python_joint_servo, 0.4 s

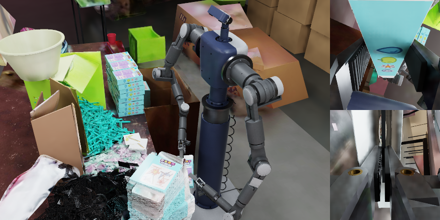R joints -73 74 -3 -84 -72 19 21, 254 80 -76, 38 86 -34, 35 21 91, 3. L joints -80 -77 104 -38 -130 87 41, 245 216 -101, 36 -93 8, 34 21 92, 35. Camera 869 1473 1329, -28 -78 -56, -94 34 0
right.servo_j([-1.268, 1.296, -0.045, -1.474, -1.260, 0.324, 0.359])
right.gripper.move(0.003)
left.servo_j([-1.403, -1.336, 1.811, -0.656, -2.269, 1.520, 0.721])
left.gripper.move(0.035)

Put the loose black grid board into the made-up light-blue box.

right.servo_j([-1.278, 1.327, -0.030, -1.436, -1.301, 0.314, 0.385])
right.gripper.move(0.000)
left.servo_j([-1.395, -1.333, 1.813, -0.679, -2.275, 1.510, 0.708])
left.gripper.move(0.032)
